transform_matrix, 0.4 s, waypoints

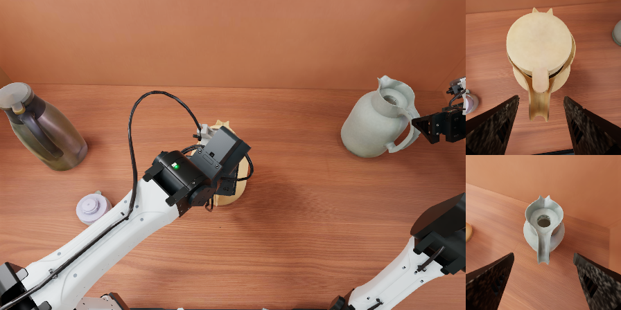R 440 -486 270, 68 28 -68, 38 -93 -1, 93. L 299 37 238, 54 -7 -84, -14 -99 0, 64. Camera 0 7 840, 50 -2 -87, 0 -100 2
right matrix: 0.629 0.377 0.680 0.440 0.252 -0.926 0.281 -0.486 0.736 -0.005 -0.677 0.270; gripper: 0.093
left matrix: 0.833 -0.137 0.536 0.299 -0.115 -0.991 -0.074 0.037 0.541 0.000 -0.841 0.238; gripper: 0.064

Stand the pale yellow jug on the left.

right matrix: 0.630 0.376 0.679 0.440 0.253 -0.927 0.278 -0.486 0.734 -0.004 -0.679 0.270; gripper: 0.094
left matrix: 0.836 -0.154 0.527 0.320 -0.131 -0.988 -0.079 0.036 0.533 -0.003 -0.846 0.200
